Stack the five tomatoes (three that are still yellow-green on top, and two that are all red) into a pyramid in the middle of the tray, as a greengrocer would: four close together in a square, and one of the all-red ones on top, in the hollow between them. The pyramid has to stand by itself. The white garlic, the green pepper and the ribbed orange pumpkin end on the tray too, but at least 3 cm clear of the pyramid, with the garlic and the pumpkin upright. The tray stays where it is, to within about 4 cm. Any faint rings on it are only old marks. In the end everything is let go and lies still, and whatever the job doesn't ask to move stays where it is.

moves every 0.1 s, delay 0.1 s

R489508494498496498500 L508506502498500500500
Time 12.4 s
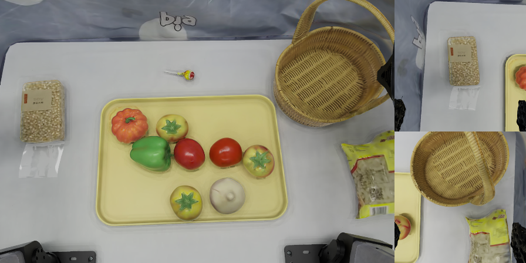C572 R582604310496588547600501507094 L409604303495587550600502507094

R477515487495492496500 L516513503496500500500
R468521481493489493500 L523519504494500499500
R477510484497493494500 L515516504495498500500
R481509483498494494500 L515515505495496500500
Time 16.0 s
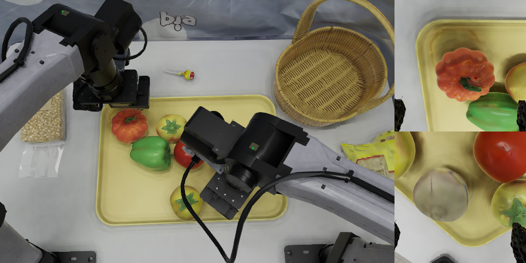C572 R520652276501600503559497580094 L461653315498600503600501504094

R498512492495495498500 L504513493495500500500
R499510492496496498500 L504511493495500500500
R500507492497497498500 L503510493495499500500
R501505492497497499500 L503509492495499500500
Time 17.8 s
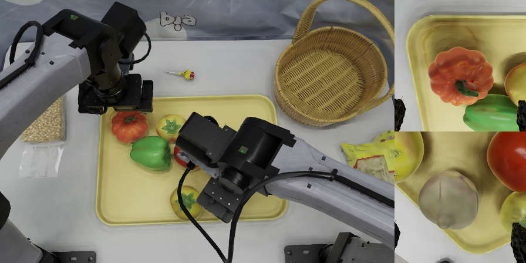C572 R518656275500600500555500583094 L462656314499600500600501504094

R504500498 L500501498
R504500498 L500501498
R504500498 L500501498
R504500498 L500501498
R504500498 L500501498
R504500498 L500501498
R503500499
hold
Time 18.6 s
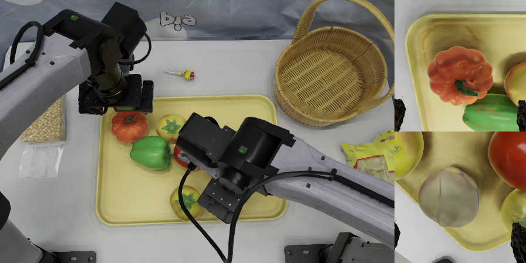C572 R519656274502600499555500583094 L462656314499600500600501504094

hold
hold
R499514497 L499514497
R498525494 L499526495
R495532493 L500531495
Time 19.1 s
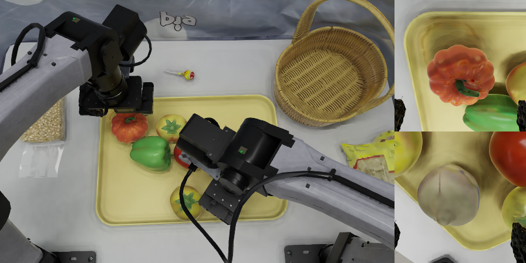C572 R520658273504600498555500583094 L462659313499600498600501504094

R489522499502501504500 L503519502
R485517504504502506500 L505514508505500498500
R485515507504503506500 L505513510505499498500
R488517506504502505500 L503515507503499499500
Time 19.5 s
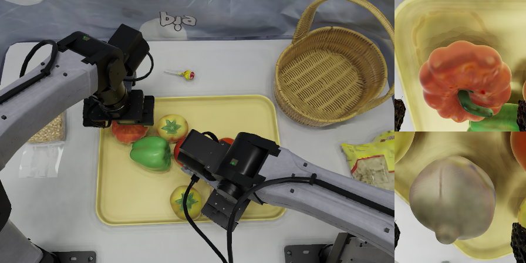C572 R521665271506600496554500584094 L461667310498600497600502504094

R489516505503502505500 L503514507
R489513505503502505500 L502511507503500499500
R488511505503502505500 L502509506503500499500
R488510505503502505500 L502508505503500499500
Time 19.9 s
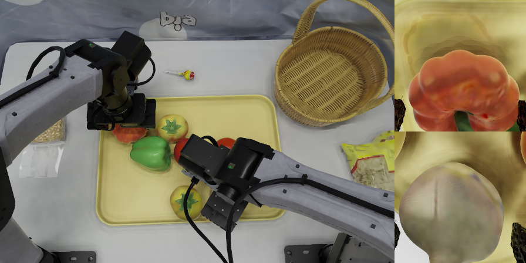C572 R521670271506600497554500584094 L462671311498600497600502505094

R489510505503502504500 L502508505
R490510504503502504500 L502508505
R490507504503502504500 L501505505
R491505504503502504500 L501502505
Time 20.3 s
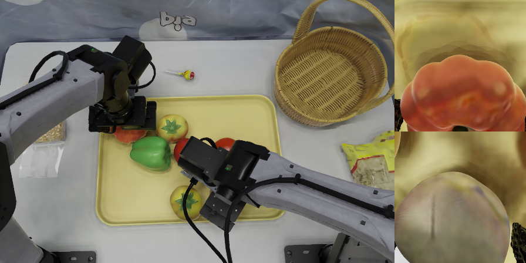C572 R521673271505600497554500584094 L462674311499600498600501505094

R490502505503503504500 L501500505
R491501504503503504500 L501500505
R492501504502502503500 L501500504
R492501504502502503500 L501500504
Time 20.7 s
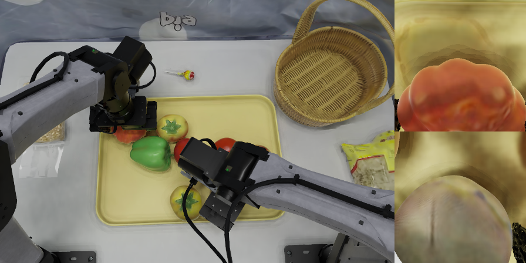C572 R520673271504600497554500584094 L462674311499600498600501505094

R492501504502502503500 L500500504
R492501504502502503500 L500499504
R492500504502502503500 L500499503
R492500504503502503500 L500499503
R492500504503502503500 L500499503
R492500504502502503500 L500499503
R492500504503502504500 L500499503
R492500504503502504500 L500499503
R492500504502502503500 L500499503
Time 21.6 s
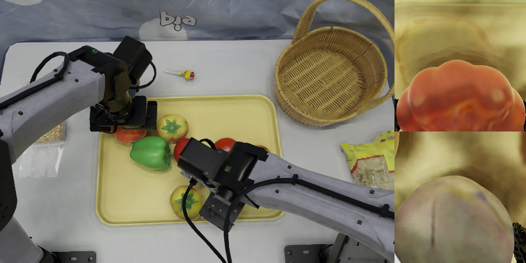C572 R520674271505600497554500584094 L462675311499600499600501505094

R492500504502502503500 L500499502
R492500504503502503500
R492500504503502503500
R492499504503502504500
R492499505503502504500
R492499505503502503500
R492500505503502503500
R492500505502502503500
R492499505503502503500
R492499505503502503500
R492499505503502504500
R492499505503502504500
R492499505502502504500
R492499505503502504500
R492499505503502504500
R492499505503502504500
R492499505503502503500
R492499505503502504500
R493499504502502503500
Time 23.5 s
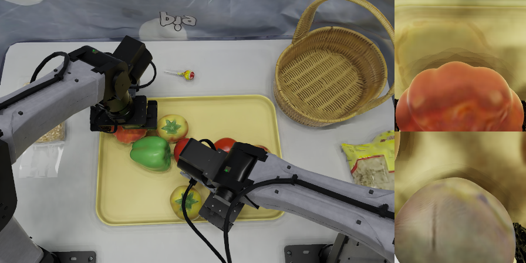C572 R520674271504600497554500584094 L462675312499600499600501505094

R494499504502502503500
R495499503502502502500
R495499503502502502500
R495499503502502502500
R495499503502502502500
R495499503502502502500
R495499503502501502500
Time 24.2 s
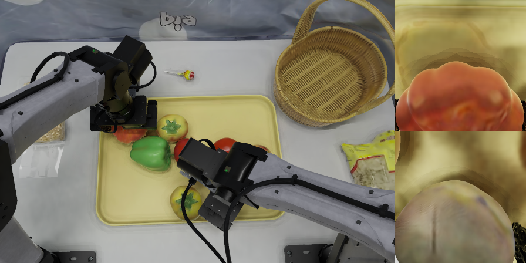C572 R519674271504600498555500584094 L462675312499600499600501505094

R495499503
R495499503
R496499503
R496499503
R496499503
R496499503
R496499503
R496499502
R497499502
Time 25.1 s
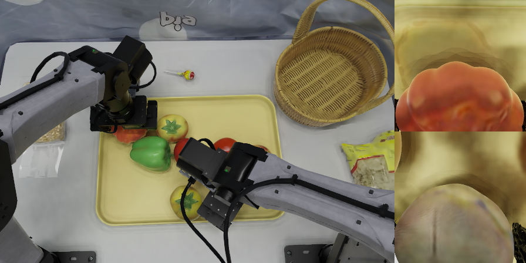C572 R519674271503600498555500584094 L462675312499600499600501505094

R498499501
R499499501
hold
R499499501500501501495 L500500501500500500495
R499499501500501501495 L500500500500500500495
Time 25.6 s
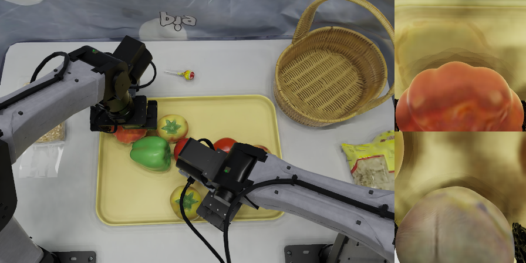C572 R518674271502600498555500583093 L462675312499600499600501505094

R499499501500500501490 L500500500500500500490
R500499501501500500490 L500500501500500500490
R500499501501500500490 L500500501500500500490
R500499501501500500490 L500500500500500500490
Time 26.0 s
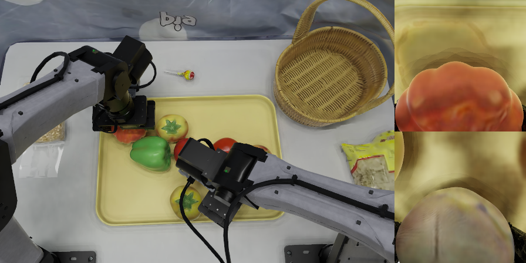C572 R518674271502600499555500583079 L462675312499600499600501505084

R500499501500500501490 L500500501500500500490
R499499500500500501490 L500500501500500500490
R499499500500500501490 L500500501500500500495
R500499501500500500490 L500500501500500500495
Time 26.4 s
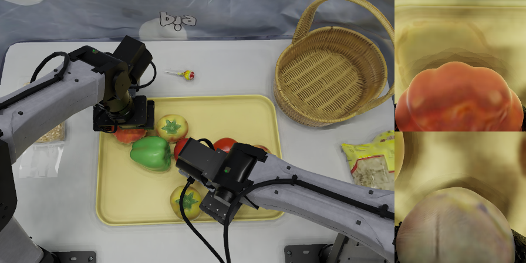C572 R518674271502600499555500583071 L462675312499600499600501505082

R500499501501500500490 L500500500500500500495
R500499501501500500495 L500500501500500500505
R500499501500500500495
R499484501500500501495 L500496500
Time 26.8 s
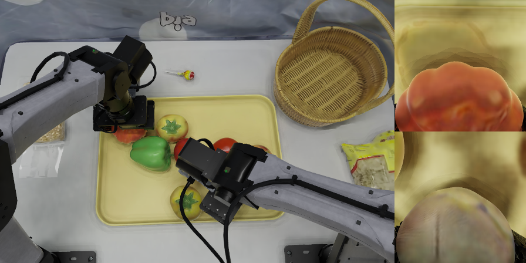C572 R518674271502600499555500583071 L462675312499600499600501505082

R499469501500500501505 L500492501
R500455501 L500489500
R501457500 L499489499
R509448504500495499500 L497479495
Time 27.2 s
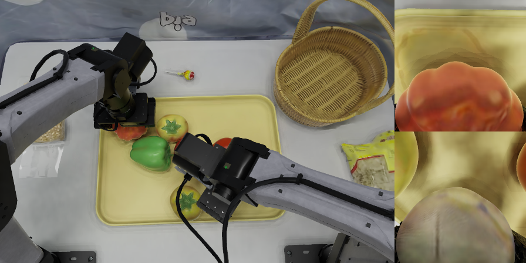C572 R516668273500600500555500583071 L463673313500600501600500505082

R516441509499490497500 L496467493
R520444520499487497500 L495459494
R525453529499486497500 L494456492
R531466530498485495500 L491455489497500501500
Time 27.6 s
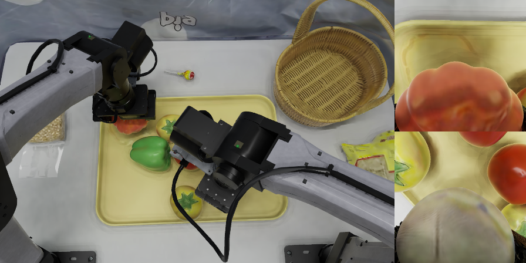C572 R516651280497600501550500587071 L464665316501600502600499505082

R525478518497487495500 L491465487497501502500
R523488521497486495500 L487470490497501502500
R523496526496485495500 L483475494497501502500
R525498537497485495500 L480474499497501501500
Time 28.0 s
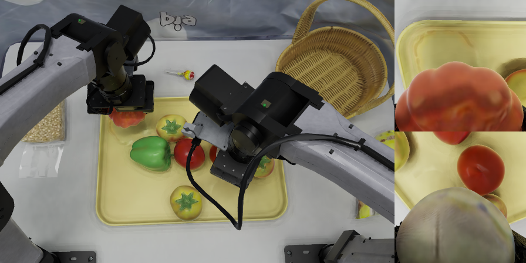C572 R521646287498600501542500591071 L463658316500600501600500505082

R519496529498488497500 L482478499
R517496528498486498500 L485494496497500501500
R518496530498485498500 L488510492496501502500
R522497539498485498500 L489519492496501502500
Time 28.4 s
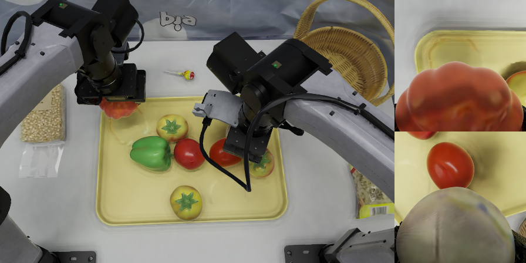C572 R526646298499600500534500594071 L460653318501600503600499505082

R519499529498488497500 L489520493496501502500
R518504526498486497500 L492518496
R518509527498485497500 L494516499
R519512533498485498500 L495517498
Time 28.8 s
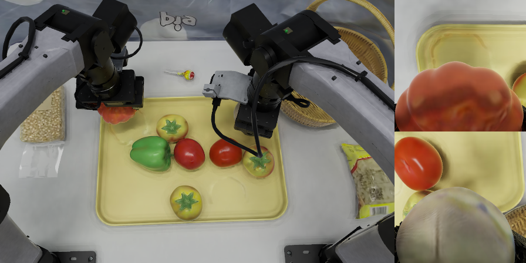C572 R530647308500600500524500597071 L459657317500600500600500504082

R517510529499489498500 L494516497
R511513522500489499500 L494513497
R506515516501490500500 L494511496
R505517514501492500500 L494509496
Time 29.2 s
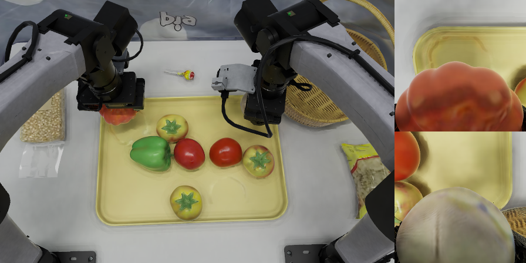C572 R534651315501600498516502599071 L459659317500600501600500504082

R507519512500494500500 L494509495497500501500
R508520509499495499500 L494509495497500501500
R508517507500495499500 L494509495497500501500
R507515506500496499500 L493509495497499501500
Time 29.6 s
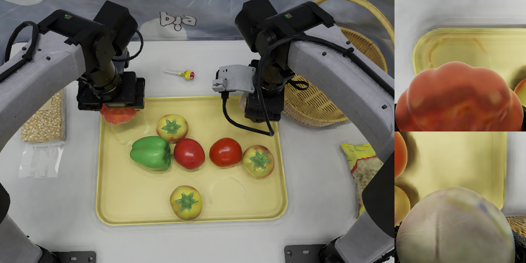C572 R534655318500600499510501599071 L459659317500600501600500504082

R507514506499497499500 L493509495497499501500
R507514507499497499500 L493509495497500501500
R508515506499497499500 L494509494497500501500
R508513504499497499500 L494509494497500501500
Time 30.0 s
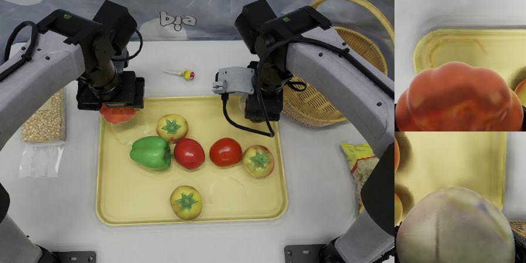C572 R534659319500600500508500600071 L459659318500600502600500504082

R507509503 L494509494497500502500
R506506503 L494508494497500501500
R506506503 L494508494497500501500
R507506502 L494508494497500501500
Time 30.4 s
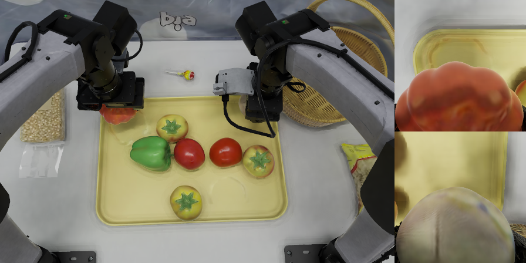C572 R534659319500600500507500600071 L459659318500600501600500504082

R507506502 L494508494497500501500
R507506501 L494508494497500501500
R507506501 L495507496
R507506501 L496505497
